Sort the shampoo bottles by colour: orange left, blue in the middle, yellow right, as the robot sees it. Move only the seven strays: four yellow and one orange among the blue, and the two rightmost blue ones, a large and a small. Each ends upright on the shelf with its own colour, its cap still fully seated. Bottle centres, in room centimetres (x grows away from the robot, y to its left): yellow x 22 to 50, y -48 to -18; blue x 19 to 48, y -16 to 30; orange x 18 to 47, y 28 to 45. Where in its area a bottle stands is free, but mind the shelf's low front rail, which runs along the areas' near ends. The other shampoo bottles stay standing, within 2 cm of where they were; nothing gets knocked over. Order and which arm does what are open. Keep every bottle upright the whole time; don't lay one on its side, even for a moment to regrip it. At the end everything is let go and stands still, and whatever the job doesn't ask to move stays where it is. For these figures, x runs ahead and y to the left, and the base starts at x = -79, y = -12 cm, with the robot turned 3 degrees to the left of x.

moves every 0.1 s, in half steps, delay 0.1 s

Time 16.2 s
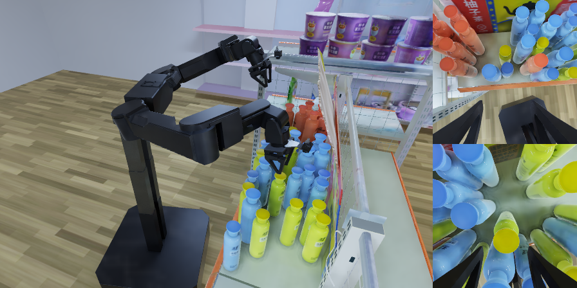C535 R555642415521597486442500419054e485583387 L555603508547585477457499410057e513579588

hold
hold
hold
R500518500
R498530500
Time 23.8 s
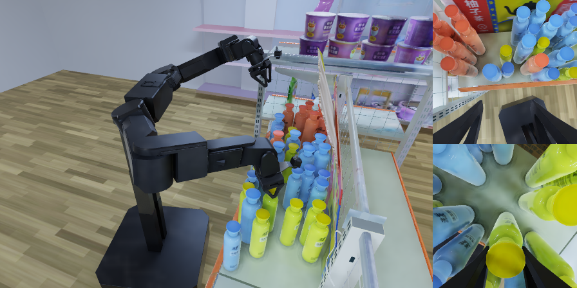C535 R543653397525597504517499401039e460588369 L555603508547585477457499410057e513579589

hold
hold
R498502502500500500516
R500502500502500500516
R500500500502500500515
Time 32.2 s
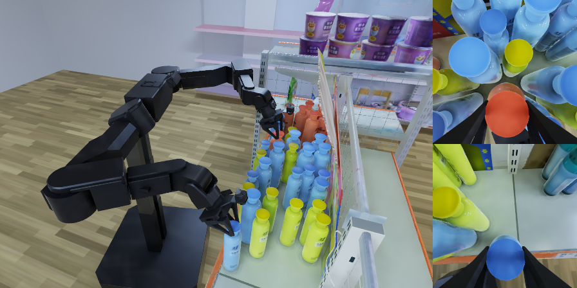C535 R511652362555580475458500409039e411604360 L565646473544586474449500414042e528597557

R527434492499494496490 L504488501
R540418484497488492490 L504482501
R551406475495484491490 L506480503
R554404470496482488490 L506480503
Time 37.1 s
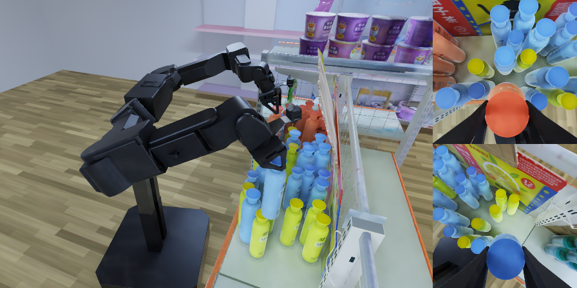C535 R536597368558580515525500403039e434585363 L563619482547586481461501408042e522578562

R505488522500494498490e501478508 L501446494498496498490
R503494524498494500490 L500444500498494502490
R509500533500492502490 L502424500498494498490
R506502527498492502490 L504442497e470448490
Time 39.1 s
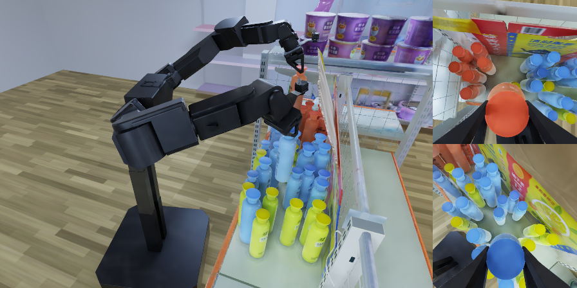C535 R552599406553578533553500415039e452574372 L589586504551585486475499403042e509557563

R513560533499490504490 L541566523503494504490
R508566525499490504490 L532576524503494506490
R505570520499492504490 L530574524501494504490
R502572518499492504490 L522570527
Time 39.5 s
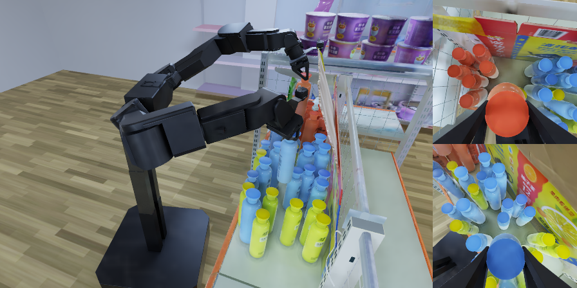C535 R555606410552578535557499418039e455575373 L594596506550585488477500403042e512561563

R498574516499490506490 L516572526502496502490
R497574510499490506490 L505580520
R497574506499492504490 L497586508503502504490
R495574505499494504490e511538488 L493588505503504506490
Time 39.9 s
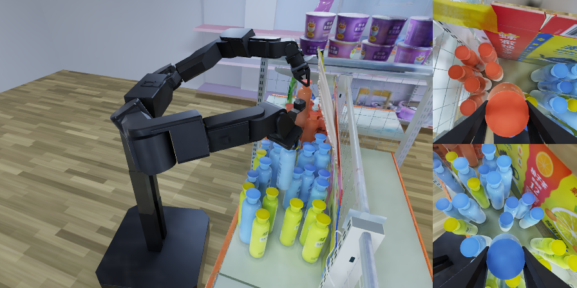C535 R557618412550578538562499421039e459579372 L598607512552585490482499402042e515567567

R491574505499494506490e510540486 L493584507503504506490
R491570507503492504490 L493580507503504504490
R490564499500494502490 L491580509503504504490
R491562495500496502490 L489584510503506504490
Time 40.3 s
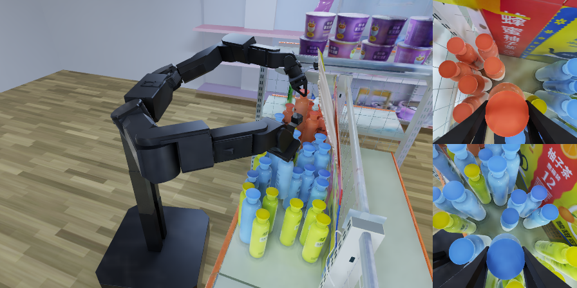C535 R557629414547579539565499424039e462584372 L598618513552585490482499402042e518572570

R490564499501494504490 L487584508503506504490
R490574499501496506490 L486584504503506506490
R492572499501498504490 L486582502503508504490e517556522
R492552497 L488558500503506504490e512544516
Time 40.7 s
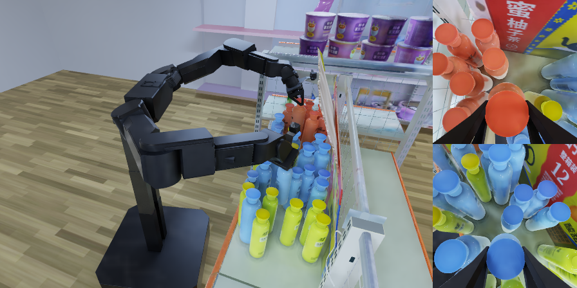C535 R557637415546578541568499427039e463587371 L598629516552585490480501402042e519579574

R490546501 L486552498497504506490
R495544505 L489546493
R493546505499496504490e507528495 L487546494498506502490
R488542504499496506490e503526494 L485544496501504504490
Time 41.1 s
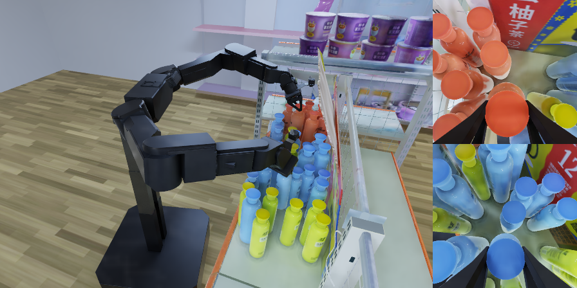C535 R557645415545579541568498427039e465589371 L598637517552585489479501402042e521584576

R493530505 L487540496501504504490
R496520503 L489532491
R496522501 L489536493
R494524501 L487538494501504504490
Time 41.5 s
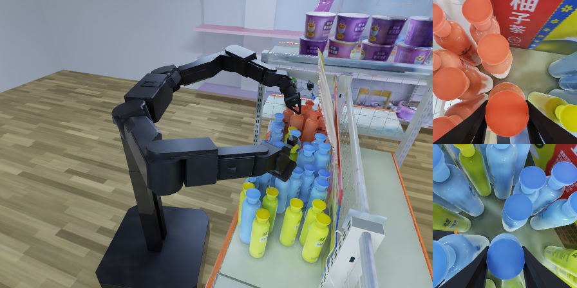C535 R557648416545579542569500428039e466592371 L598641517552585489479500402042e522587576

R492526503 L489536495
R492526503 L489534493
R492526501 L489534495
R492522501 L487530496
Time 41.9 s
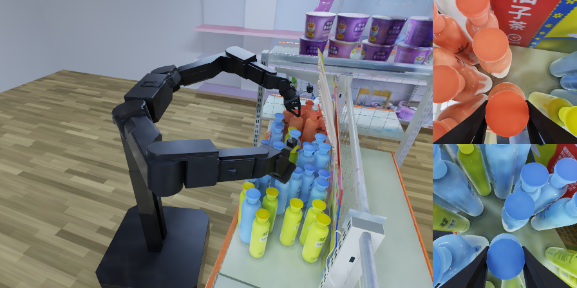C535 R557651416545579542569500428039e466593371 L598644517551585489479500402042e522588576

R494518501 L489524495
R494516501 L489518495
R492516501 L491518495
R492516503 L491518495
R492516501 L491518495
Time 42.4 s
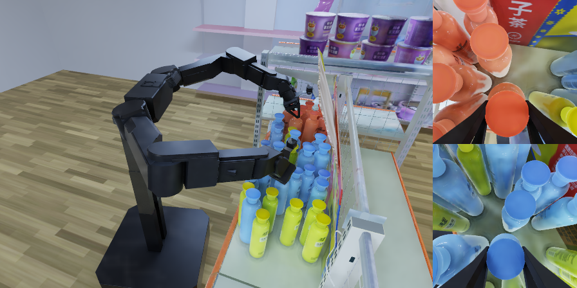C535 R557652416544579542569500428039e466593371 L597645517551585489478500402042e522589577

R494510501 L491514495
R496504501 L494510497
R496504501 L495506497
R496504501 L496506499
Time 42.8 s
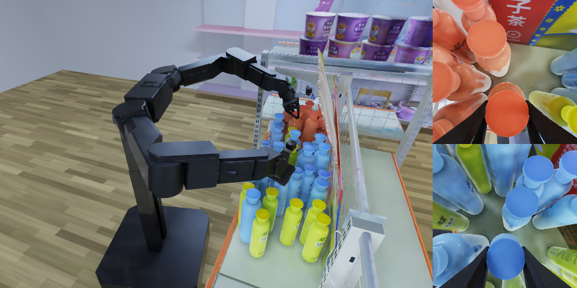C535 R557652416544579542569500428039e466594371 L597646516551585489477500403042e522589577

R498504502 L496506499
R498504502 L498506498
R498504500 L498506498
L498506500
L498506500
L498506500
L498504500
L498506500
L498504500
L498504500
L498504500
L498504500
L498504500
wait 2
R500500500500500500514 L500502500500500502514
R500500500500500500514 L500502500500500502514
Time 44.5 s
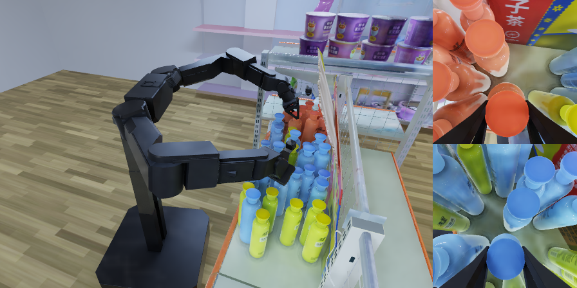C535 R557653416544579542569500428039e466594371 L596646516551585488477500403043e522590577

R500500500500500500513 L500502500500500500513
R502494498 L504494499
R502492498 L504488499
R502494500 L504490501
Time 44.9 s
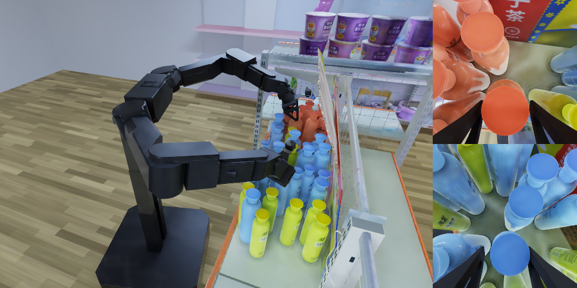C535 R556653417543579543570501428051e466594371 L596648516550586488477500403054e522589577

R502492500 L504490501
R502470500 L504466501
R502446498 L502442502
R516422512 L493414509
R527416520 L480410519499502496500
R531432536498502498500 L465432527
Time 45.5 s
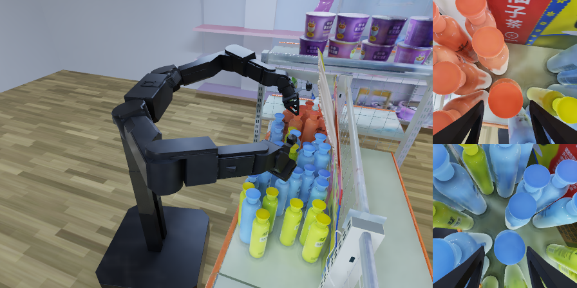C535 R556644417542581542570501428051e467590372 L594636517550586489476501403054e520585579

R537446545494502501500 L457452528498504500500
R534462554493502505500 L449468525498508502500e473492552
R535468552493504505500e545488532 L447468526500508500500e471496552
R534474554495502505500e545492534 L447470526500508498500
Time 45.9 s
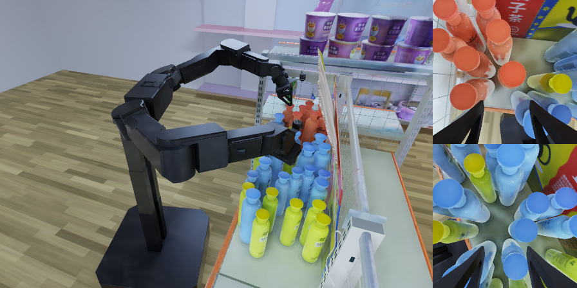C535 R562638427539585535568500427051e474586377 L585630524547587486473499404054e514581588

R534480556497504505500 L447470526500508498500
R530498554495504507500 L447470526500508498500
R530498556495502507500 L445474528500508498500
R529498552495504509500 L445478528500510498500
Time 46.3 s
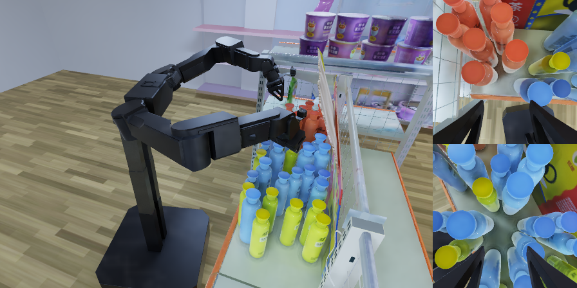C535 R567635438536588532567499426051e482584385 L575627529546587485469500405054e508580598

R531498552495506507500 L443480528500510498500
R529502552493506507500e545502546 L444482530500508498500
R528504553493504509500e545506548 L443482528500508498500
R523500537 L464486515500506498500e476508530
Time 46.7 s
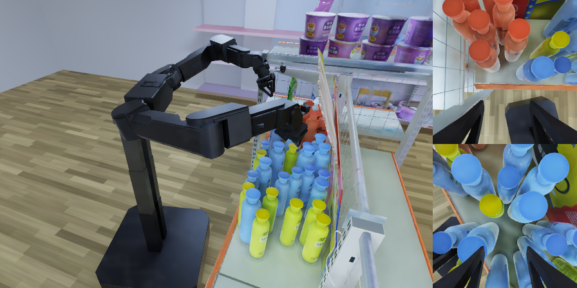C535 R571636447532591526565499424051e489582392 L566625535545588483465500406054e502580605

R520504529499504504500 L469486512500506498500e479508525
R520502526499506504500 L469490512500506498500
R521504534499504504500 L464496521500506500500
R514504526 L478494513
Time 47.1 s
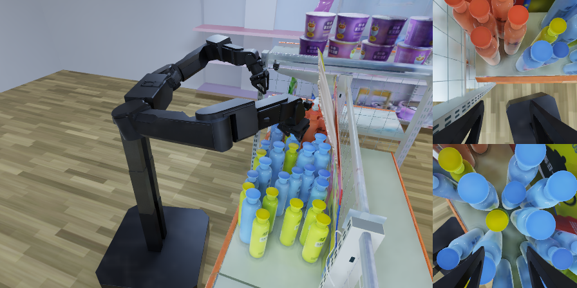C535 R574636455530593523564499423051e495582399 L559624539543588481461499408054e497581611

R512506517501502504500 L481488509
R512506511 L481488507500502498500
R512506517501504504500 L481488509
R511506519 L485488510500502498500
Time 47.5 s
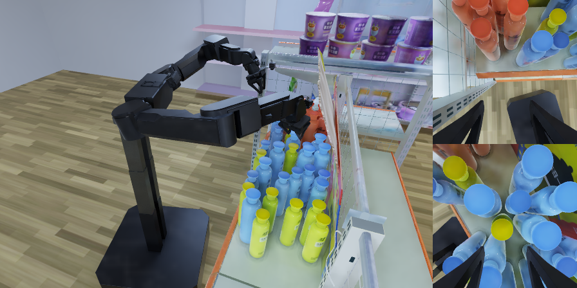C535 R576636458529593522564499423051e497582403 L556624541543588481461499408054e494581614

R512506517 L485488508
R510508513500504502500 L485488508500504498500
R510508513499504504500 L485490508
R508506511 L491490505
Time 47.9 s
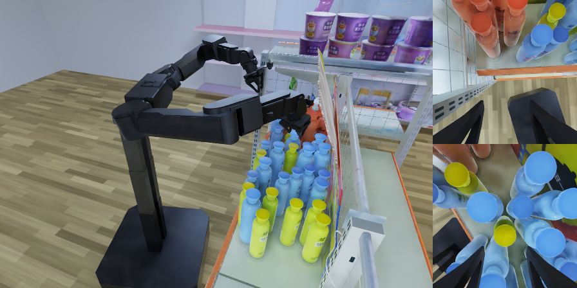C535 R577636461528594521563499422051e499582406 L553623543542588481459500409054e492581616

R507504507 L494490501
R504504499 L496490499e492488499
R504504497 L498490500e492488499
R504504497 L498490502
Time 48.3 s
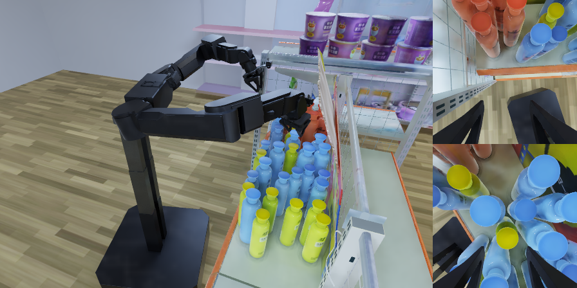C535 R577636462528594521563498423051e500582407 L553622543543588480459499409054e491581617

R504504497
R504504499
hold
hold
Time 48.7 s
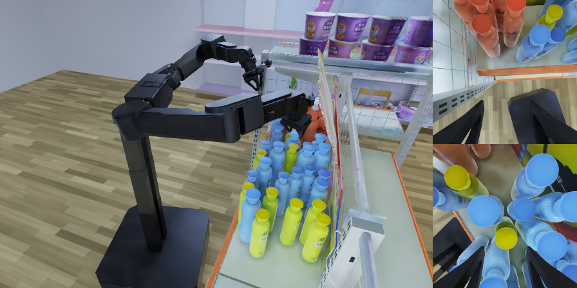C535 R578636461527594521562499422051e500582407 L553622543543588480459500409054e490580617

hold
hold
hold
hold
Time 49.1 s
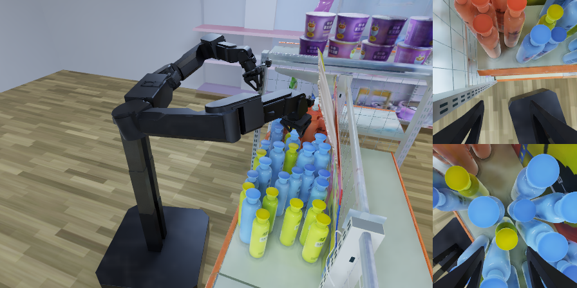C535 R578636462527594521562500422051e500583408 L553622543544588480459500409054e490580617

hold
R500522498
R502542498
R497556496
R497552492
R497538492
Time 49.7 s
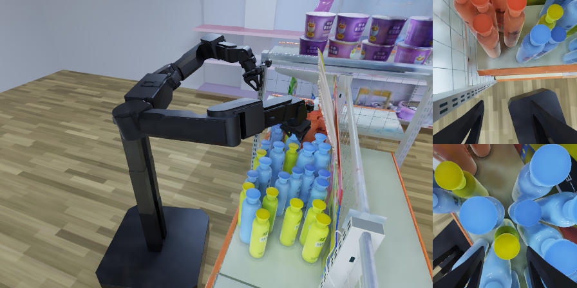C535 R579645462527594522562501422051e502586408 L553621543544588480459500409054e490580617

R495522495
R495520495
R496520497
R494522497
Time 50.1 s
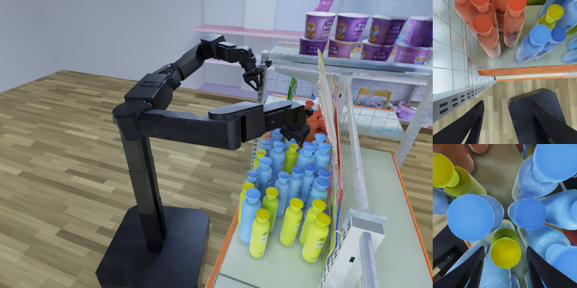C535 R579647462527594522562501421051e502588407 L553621543544588480459500409054e490580617

R493522495e501518490
R494520497e499518490
R494518503
R496510501
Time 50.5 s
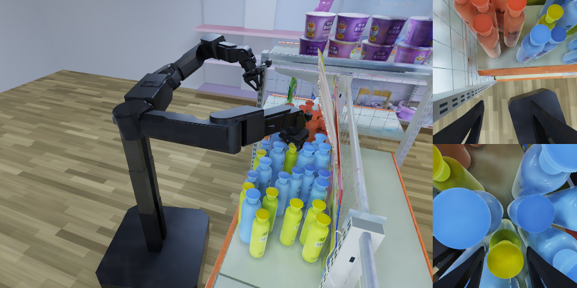C535 R579653462526594521562501422051e503591407 L553621543544588480459500409054e490580617

R498502498
R496500499
R496500499
R496500499
R496500499
R496500499
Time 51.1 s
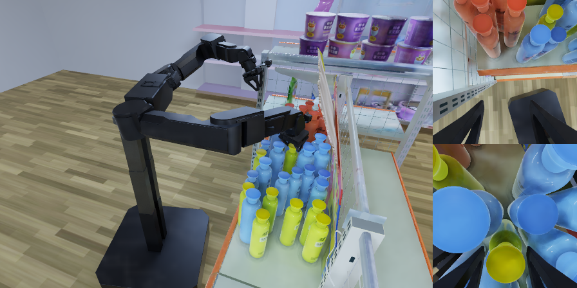C535 R579653462527594521562500422051e503591407 L553621543544588480459500409054e490580617

R498498498
R499498494
R499498494
hold
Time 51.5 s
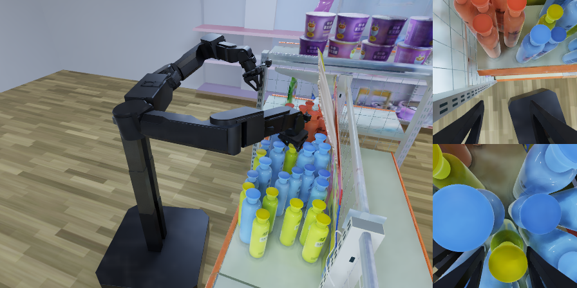C535 R578653462527594521563500422051e503591407 L553621543544588480459500409054e490580617

hold
hold
hold
R500500502500500500460
R500500502502500500460
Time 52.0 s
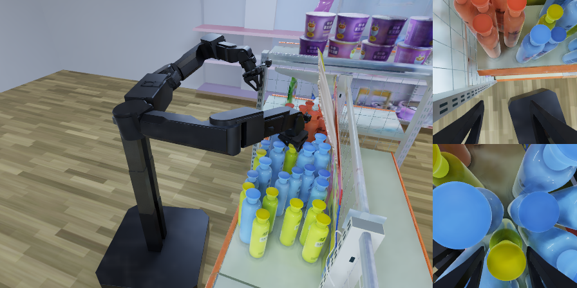C535 R578653461527594521563500422045e503591407 L553621543544588480459500409054e490580617

R500500500500500500463
R500500500500500500463
R500500500500500500463
R497484496
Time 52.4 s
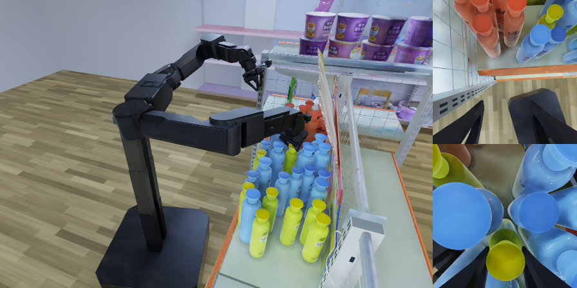C535 R578653462527594522562500422039e503591406 L553621543544588480459500409054e490580617

R497470492
R499456492
R503440494
R508444499503500494490
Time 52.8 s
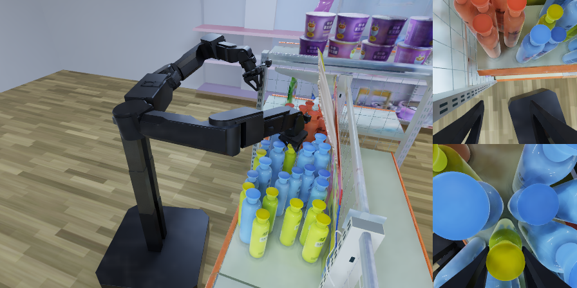C535 R577651460524595520562501422039e502591406 L553621543544588480459500409054e490580617

R508458501503500494490
R506478497
R506482497
R506482497
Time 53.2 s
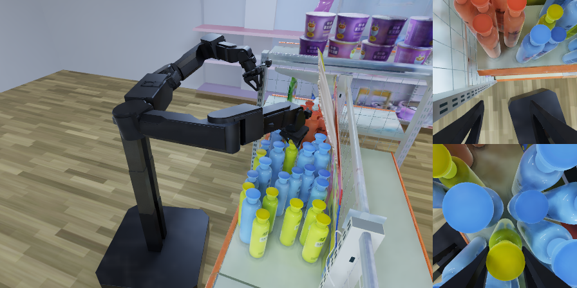C535 R577648460526594521563500422039e502589406 L553621543544588480459500409054e490580617

R506482497
R506482497
R504484497
R502492498
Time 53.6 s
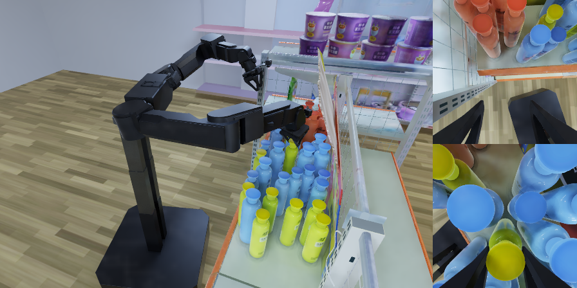C535 R577647461526594521563500422039e501588406 L553621543544588480459500409054e490580617

hold
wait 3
R485490510500504498490
R468480520500506498490
R456480536500500500490
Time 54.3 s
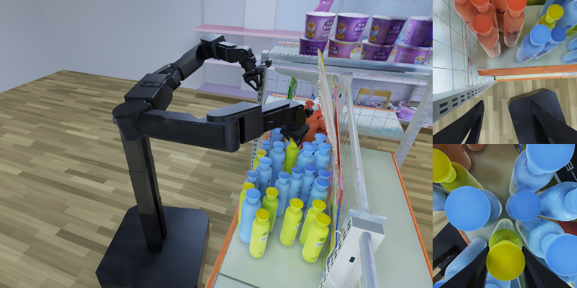C535 R576644460528594520558500419039e500587405 L553621543544588480459500409054e490580617

R456490546500500500490
R456500550498502500490
R455504554498500502490
R455502569500502500490
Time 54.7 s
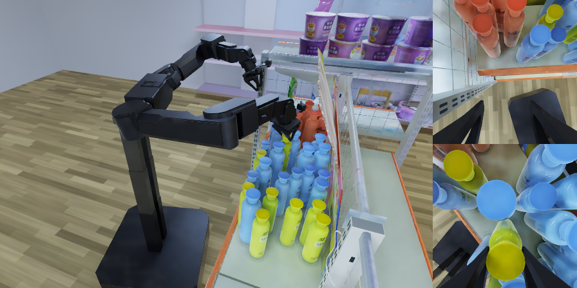C535 R570643465529594519554500416039e499584404 L553621543544588480459500409054e490580617

R455502583500504500490
R448504596498500500490e526504541
R461502574e520508532
R457510556500496500490
